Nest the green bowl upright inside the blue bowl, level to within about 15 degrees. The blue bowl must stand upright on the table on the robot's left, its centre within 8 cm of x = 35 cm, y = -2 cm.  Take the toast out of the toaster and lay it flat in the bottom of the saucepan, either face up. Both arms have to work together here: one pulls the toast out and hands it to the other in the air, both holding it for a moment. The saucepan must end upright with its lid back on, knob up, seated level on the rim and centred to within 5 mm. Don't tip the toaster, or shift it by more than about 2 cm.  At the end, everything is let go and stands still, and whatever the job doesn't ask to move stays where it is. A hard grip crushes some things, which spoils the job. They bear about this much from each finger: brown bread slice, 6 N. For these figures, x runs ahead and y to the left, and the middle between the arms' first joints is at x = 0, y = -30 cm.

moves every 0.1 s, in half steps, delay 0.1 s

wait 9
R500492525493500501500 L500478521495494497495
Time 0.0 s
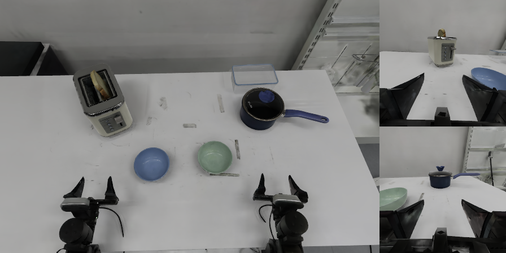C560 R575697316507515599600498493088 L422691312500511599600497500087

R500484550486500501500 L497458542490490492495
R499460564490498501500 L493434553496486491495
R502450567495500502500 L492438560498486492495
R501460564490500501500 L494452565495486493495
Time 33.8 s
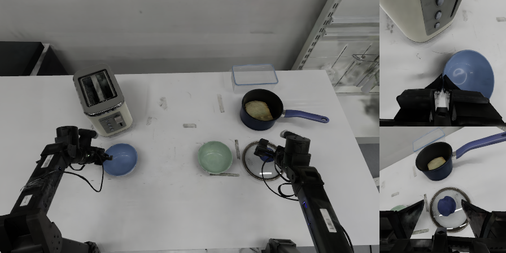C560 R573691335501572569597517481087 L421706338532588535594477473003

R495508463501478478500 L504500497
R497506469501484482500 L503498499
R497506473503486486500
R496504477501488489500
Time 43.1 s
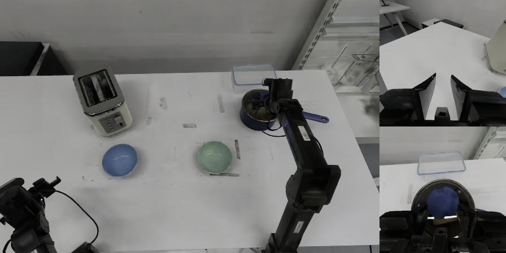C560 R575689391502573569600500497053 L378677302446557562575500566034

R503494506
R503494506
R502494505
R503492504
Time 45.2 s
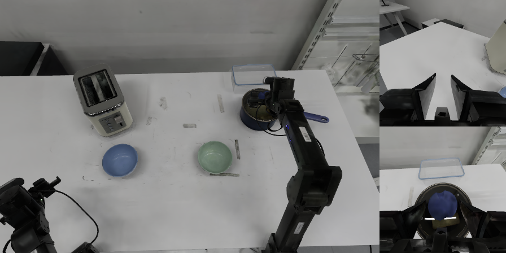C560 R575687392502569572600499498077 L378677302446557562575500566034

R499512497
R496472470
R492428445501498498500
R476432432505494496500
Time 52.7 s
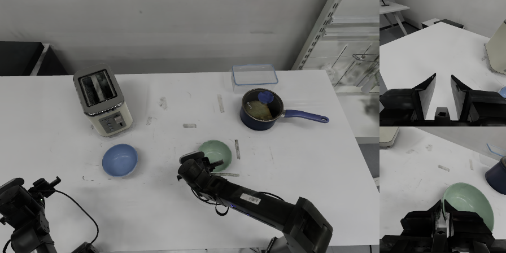C560 R507705335494565576593476527004 L378677302446557562575500566034

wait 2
R496474498497496501497
R495446497
R469438494500484500497
R448440494504476500497
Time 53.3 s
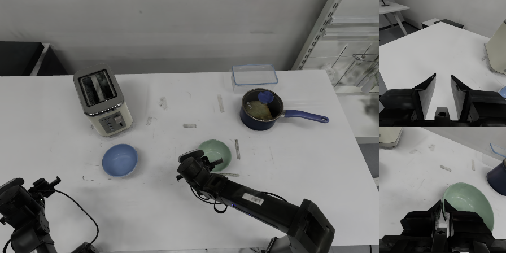C560 R505700333490567574592478532004 L378677302446557562575500566034

R451460493503478499497
R448470494505482498497
R438476493505482498497
R431474492504482500497
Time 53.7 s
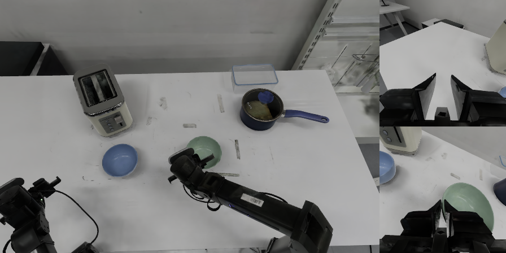C560 R491696330478567571585478547004 L378677302446557562575500566034

R431472496504482500497
R431472496504482500497
R433474493504484500497
R433470493504482500497
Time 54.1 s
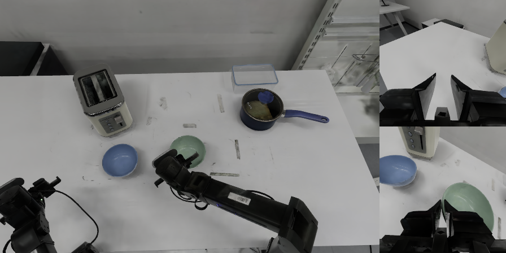C560 R478693328469567568579478558004 L378677302446557562575500566034

R433470493504482500497
R438470496504482502497
R461478497504490502497
R469478499504492500497
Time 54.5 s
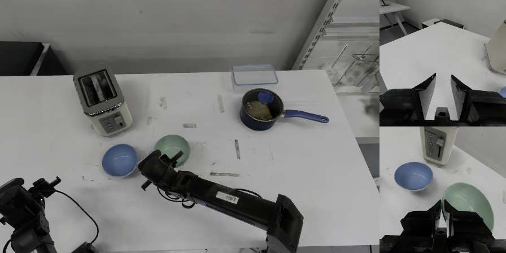C560 R468691326462567564572478566004 L378677302446557562575500566034

R468478500504492500497
R468476500504492502497
R474478502504494502497
R480480503504494500497
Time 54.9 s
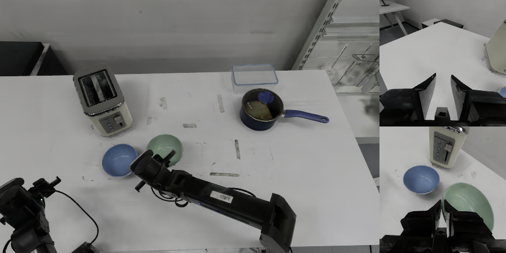C560 R462690326459567562569478569004 L378677302446557562575500566034

R482482504504496500497
R483482502504496502497
R483482502505496503497
R483482502505496503497
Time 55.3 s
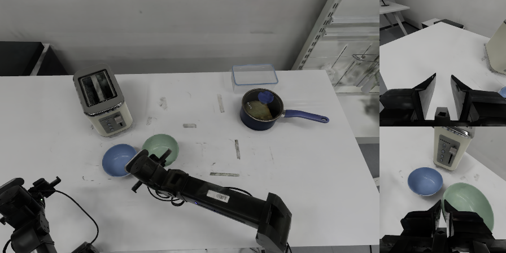C560 R460689325457567560566478572004 L378677302446557562575500566034

R484482505
R490480506
R494482506
R496484507
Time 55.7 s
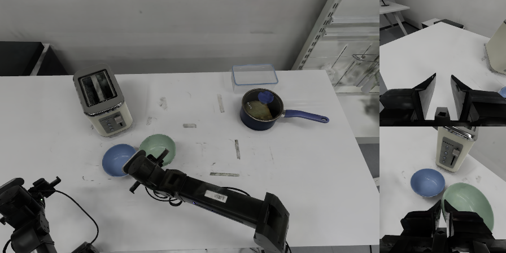C560 R458689325456567560565478573004 L378677302446557562575500566034

R496484507
R499484506
R499484506
R499486506
R500488504
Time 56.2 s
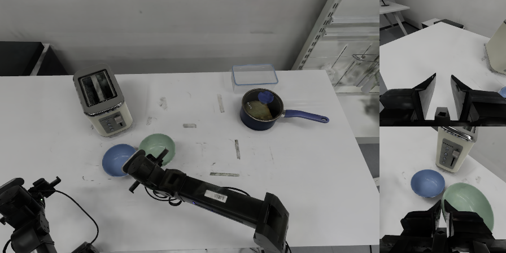C560 R458688325456566561566478572004 L378677302446557562575500566034

R501494503
R501496503
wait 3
R471496495500492500497
R441492490500482500497
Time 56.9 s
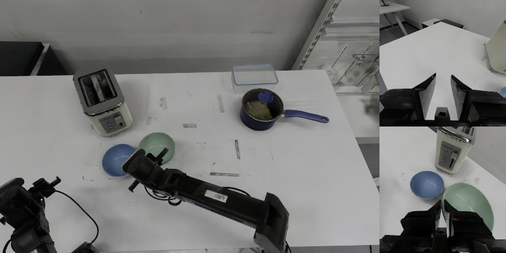C560 R455685326454564561565477573004 L378677302446557562575500566034

R421498482498476499497
R448512483497482496497
R450514484497482496497
R438510484497478496497
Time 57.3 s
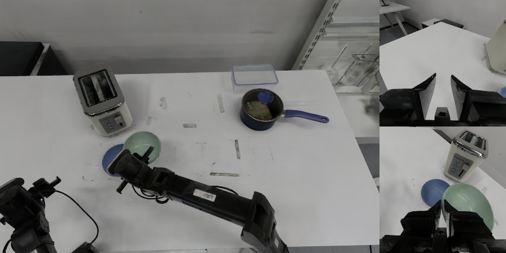C560 R443684324447564556556477580004 L378677302446557562575500566034

R422508480497474496497
R449514481497480496497
R454528484497482496497
R445534488497482496497
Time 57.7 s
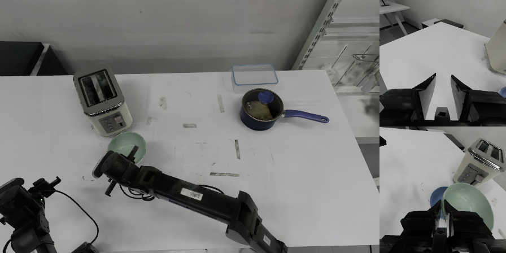C560 R433685322441564550547477585004 L378677302446557562575500566034

R440538485497480496497
R461532483496486495497
R482534488497492496497
R494540494
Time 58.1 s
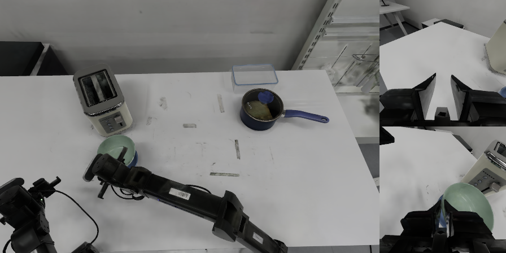C560 R425690320438565545540476589004 L378677302446557562575500566034

R493544496
R495532497
R495526497
R496532495
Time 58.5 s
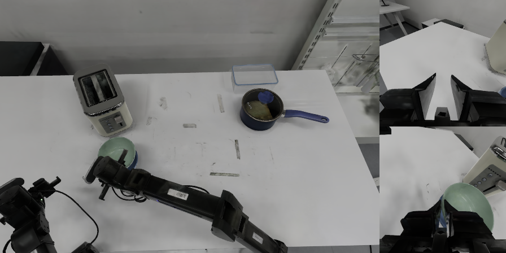C560 R425694320438565545540476589004 L378677302446557562575500566034

R497532496
R497530496
R497530496
R497530496
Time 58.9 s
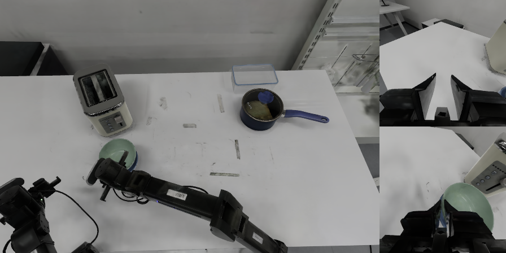C560 R425697320438565545539476589004 L378677302446557562575500566035

R497524496
R497520496
R497518496
R497516496
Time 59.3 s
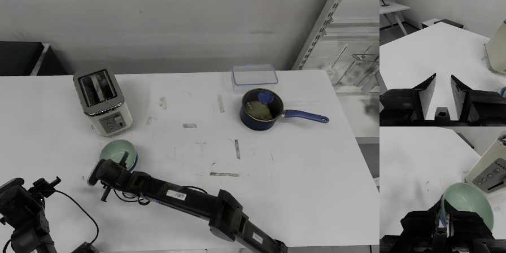C560 R425698320438565545539476589004 L378677302446557562575500566035

R499516497
R499516497
R499514497
R499508497
R500504500
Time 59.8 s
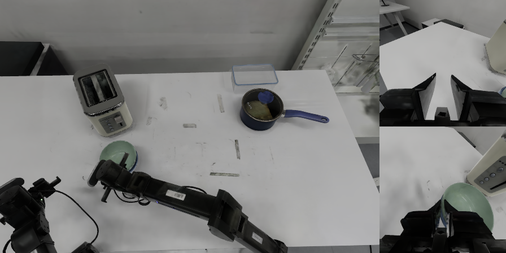C560 R425700320438565544539477589004 L378677302446557562575500566035

hold
hold
R500502500500500500523
R500502500500500500523
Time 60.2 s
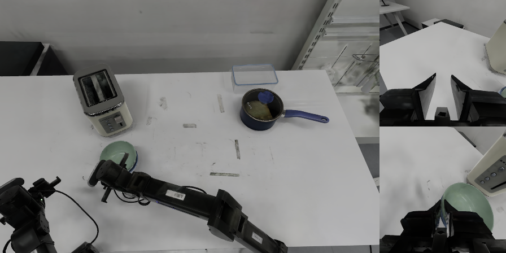C560 R425700320438565544538477589017 L378677302446557562575500566035

R501502498498500499516
R503504499
R503504499
hold
